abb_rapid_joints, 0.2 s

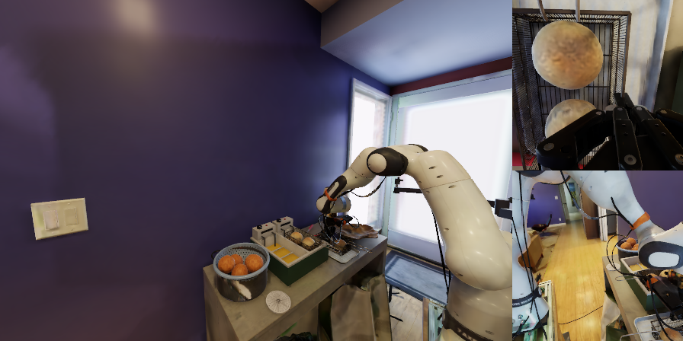R joints -19 28 -11 -116 9 144 -25, 522 -300 65, 1 0 -100, 17 98 0, 4. Camera 135 714 637, 70 -70 -12, -71 -71 -1
MoveAbsJ [-19.3,28.0,-10.9,-115.9,8.9,144.1,-25.2], vmax, fine, tool0;
g_MoveTo 4.2;

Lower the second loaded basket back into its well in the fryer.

MoveAbsJ [-14.2,26.1,-14.9,-117.9,3.7,145.4,-19.6], vmax, fine, tool0;
g_MoveTo 0.1;
